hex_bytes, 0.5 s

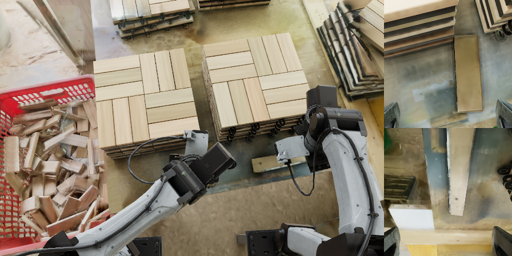R 330 751 212, 27 96 4, -20 2 98, 79. L 7 772 187, 2 88 47, 100 0 -5, 81. Camera 1294, 0 94 35, 100 0 0

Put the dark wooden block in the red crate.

8067F78098108037F12F97099119727EB8018142EA
